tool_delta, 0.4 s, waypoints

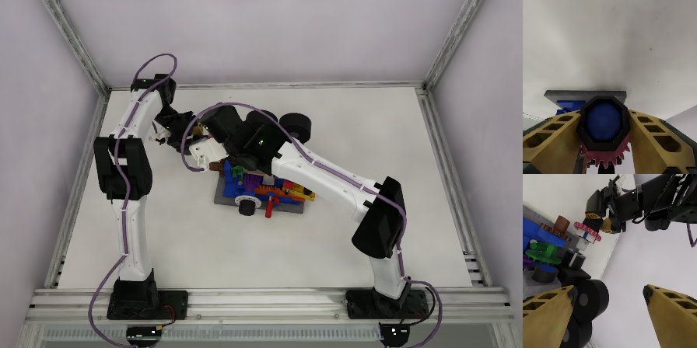R -96 698 519, -27 62 74, -39 -77 50, 81. L -208 880 609, 46 89 -4, 12 -2 99, 50. Camera 966, -2 87 49, 100 2 0

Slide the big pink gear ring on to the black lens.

R500501500500500501501 L493497506500500500459
